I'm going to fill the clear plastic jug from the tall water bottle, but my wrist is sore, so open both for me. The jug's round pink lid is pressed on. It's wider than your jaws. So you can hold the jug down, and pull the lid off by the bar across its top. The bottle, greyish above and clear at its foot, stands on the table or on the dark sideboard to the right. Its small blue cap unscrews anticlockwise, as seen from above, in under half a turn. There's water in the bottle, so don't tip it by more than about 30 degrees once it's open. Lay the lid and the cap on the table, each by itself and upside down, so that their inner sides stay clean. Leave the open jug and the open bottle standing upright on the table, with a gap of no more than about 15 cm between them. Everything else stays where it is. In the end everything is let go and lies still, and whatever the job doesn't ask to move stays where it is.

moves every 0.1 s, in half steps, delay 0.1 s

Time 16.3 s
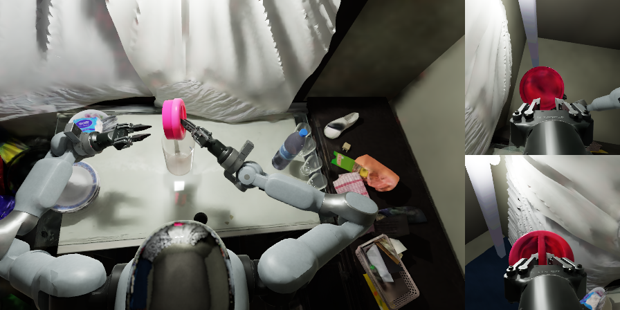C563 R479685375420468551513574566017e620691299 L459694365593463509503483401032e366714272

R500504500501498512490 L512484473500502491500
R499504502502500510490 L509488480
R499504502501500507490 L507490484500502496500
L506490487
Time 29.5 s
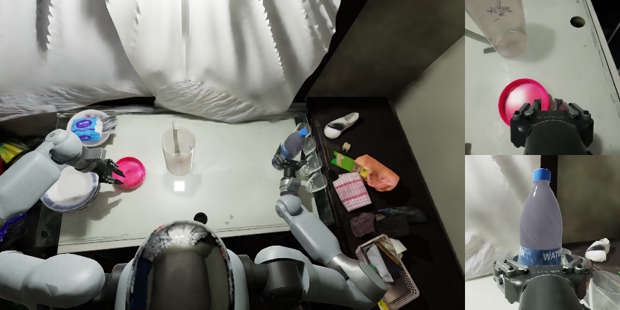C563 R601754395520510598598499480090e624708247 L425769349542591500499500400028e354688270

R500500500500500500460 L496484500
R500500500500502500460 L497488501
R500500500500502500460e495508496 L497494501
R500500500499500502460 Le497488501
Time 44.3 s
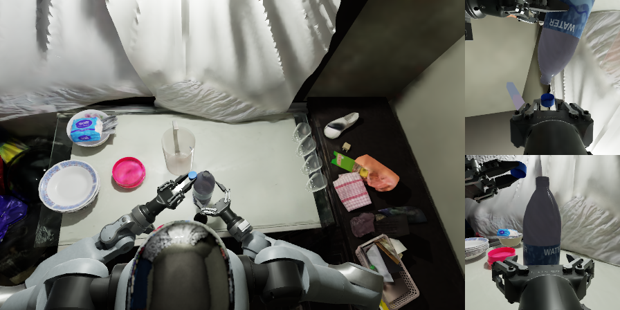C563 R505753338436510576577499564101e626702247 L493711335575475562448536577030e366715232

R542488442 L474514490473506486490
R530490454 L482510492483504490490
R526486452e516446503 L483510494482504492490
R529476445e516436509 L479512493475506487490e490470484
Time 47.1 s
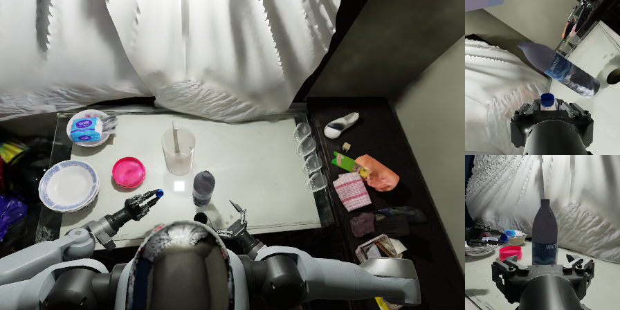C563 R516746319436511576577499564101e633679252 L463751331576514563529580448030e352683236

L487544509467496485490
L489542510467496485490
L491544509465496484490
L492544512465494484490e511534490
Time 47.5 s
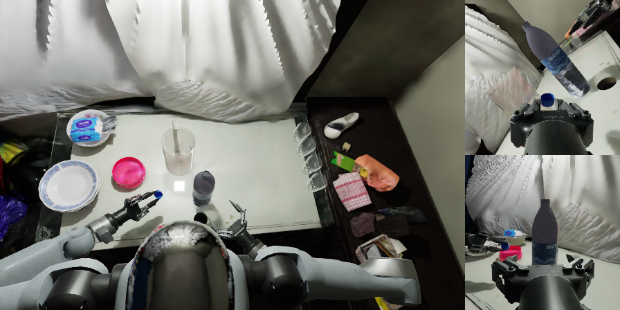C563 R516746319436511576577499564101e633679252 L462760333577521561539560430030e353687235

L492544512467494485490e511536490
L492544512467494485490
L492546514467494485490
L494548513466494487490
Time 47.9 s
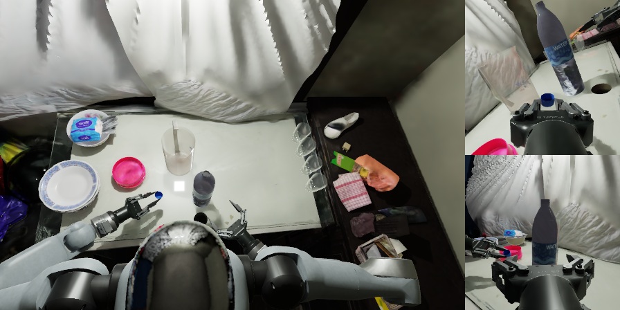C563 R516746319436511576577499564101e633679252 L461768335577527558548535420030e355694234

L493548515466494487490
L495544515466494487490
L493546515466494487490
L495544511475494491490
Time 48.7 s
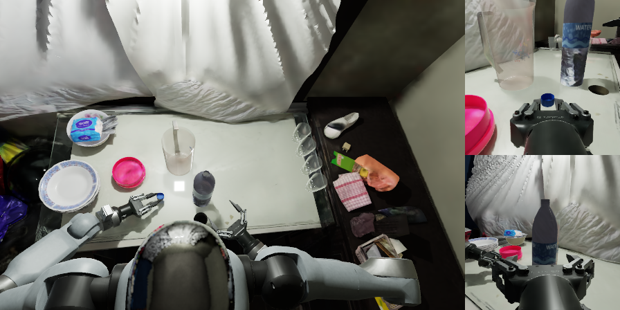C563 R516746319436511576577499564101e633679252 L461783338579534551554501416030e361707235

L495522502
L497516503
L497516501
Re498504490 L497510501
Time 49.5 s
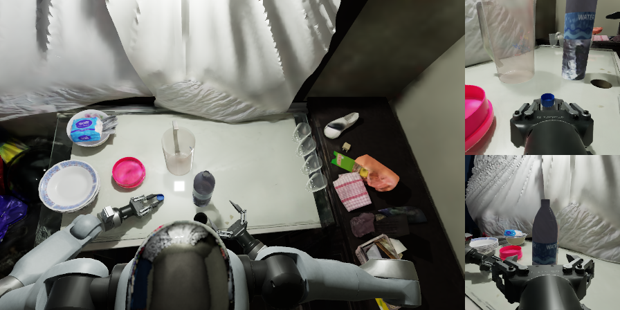C563 R516746319436511576576499564101e633679251 L461789338579535551555501416030e363711234

L497504501
hold
hold
hold
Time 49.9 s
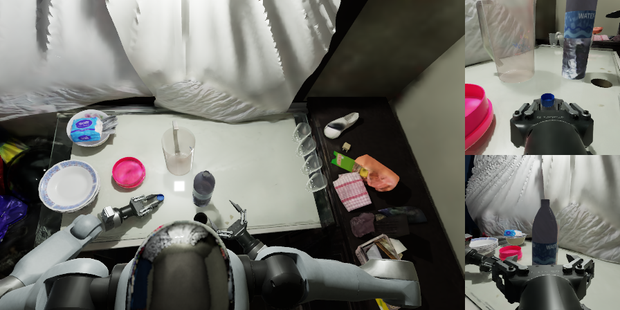C563 R516746319436511576577499564101e633679251 L461789338579534551555501416030e363711234

L498502499498500499521
L500502500498500499521
L499502502500500500518
L500500500500500500506
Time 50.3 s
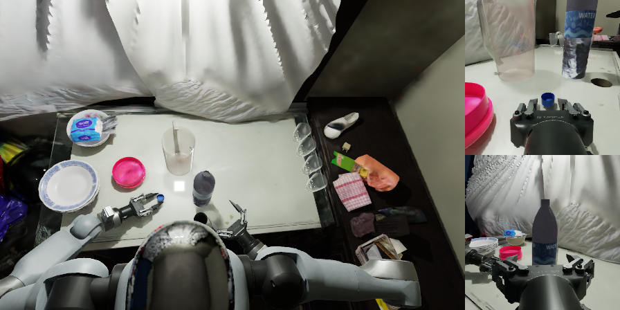C563 R516746319436511576577499564101e633679251 L461789338579535551555500416049e363711234

hold
hold
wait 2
L495492496
L488486492
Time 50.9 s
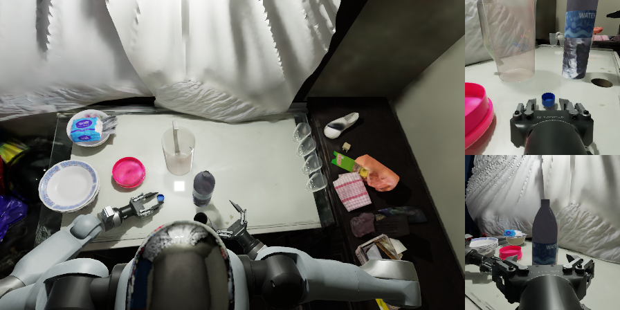C563 R516746319436511576577499564101e633679251 L460789338579535551555500416050e362709234

L476468485
L467454481
L465448475
L466448474
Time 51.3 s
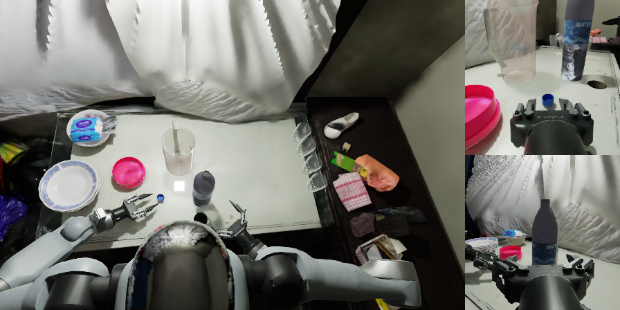C563 R516746319436511576577499564101e633679251 L454781334578535551555500416050e357699235

L476462480
L488474488
L496486494
L501494498
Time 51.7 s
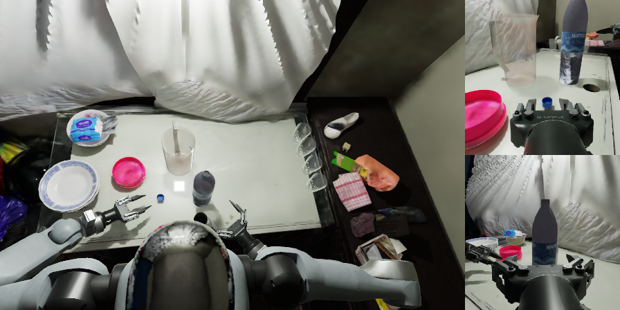C563 R516746319436511576577499564101e633679251 L450776331579535551554500416050e353688237

hold
hold
hold
hold
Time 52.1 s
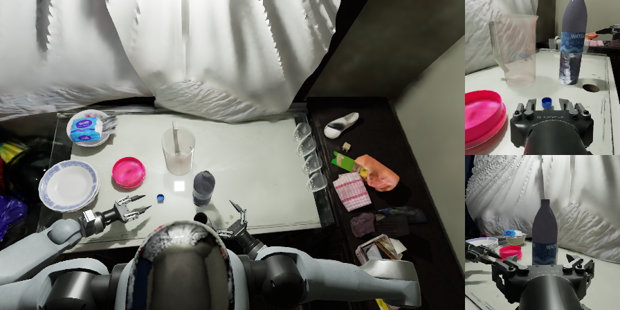C563 R516746319436511576577499564101e633679251 L450776331579535551555500416050e353687237

hold
hold
hold
hold
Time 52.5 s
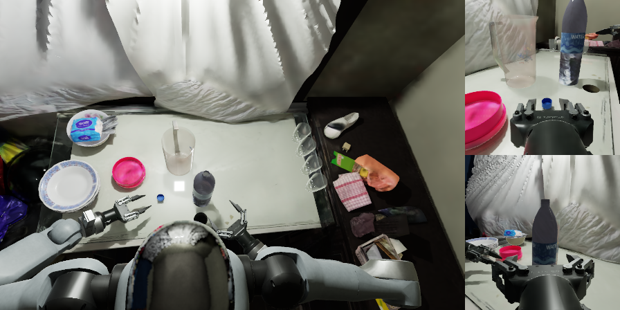C563 R516746319436511576577499564101e633679251 L450776331579535551555500416050e353687237

hold
hold
hold
hold
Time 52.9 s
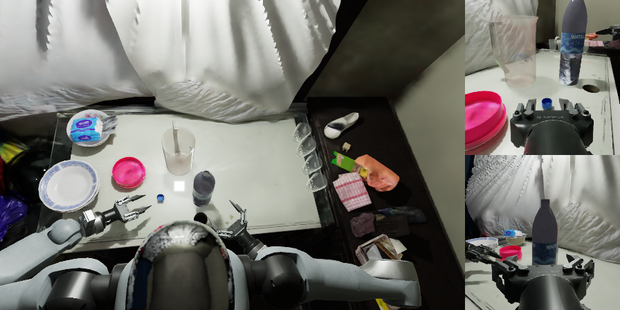C563 R516746319436511576577499564101e633679251 L450776331579535551555500416050e353687237

done
